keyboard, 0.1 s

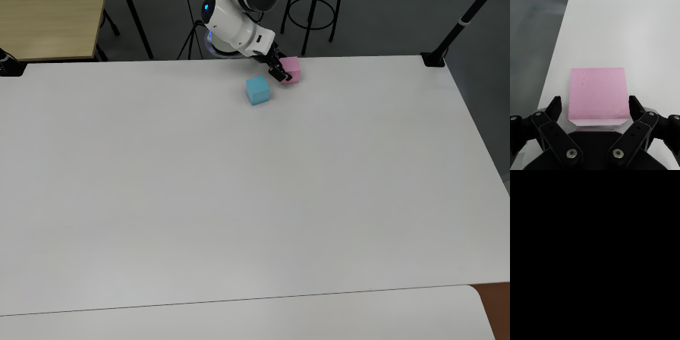R 133 718 721, 70 70 11, 15 1 -99, 89. Camera 753, 3 91 42, 100 -3 0

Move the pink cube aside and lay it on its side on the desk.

-
